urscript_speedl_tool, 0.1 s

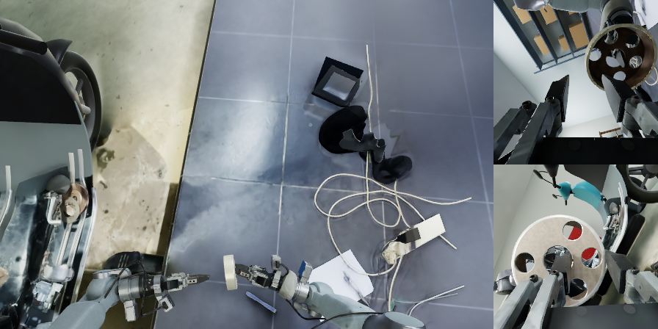R -66 1265 268, -94 -21 27, -5 87 49, 39. L -143 1185 222, 99 1 13, -5 94 34, 37. Camera 1670, -2 89 45, 100 2 0

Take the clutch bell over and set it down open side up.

speedl(in_tool([0.000, 0.000, 0.000, 0.00, 0.00, 0.00]), a=5) # right
rq_move(255) # right
speedl(in_tool([0.005, 0.009, -0.015, 0.00, 0.00, 0.00]), a=5) # left
rq_move(165) # left
